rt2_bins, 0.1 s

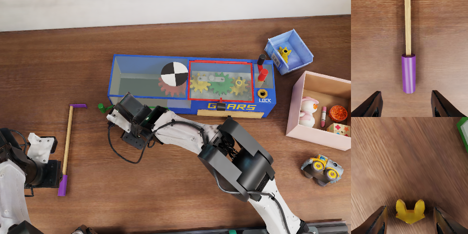R 332 158 14, 21 41 -89, 89 -46 0, 44. L 191 365 89, 11 -1 -99, -3 -100 0, 45. Camera 28 23 885, 37 -1 -93, -5 -100 -1

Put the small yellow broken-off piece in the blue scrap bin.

0 129 128 128 128 128 128 143 128 128 128 128 128 128 137
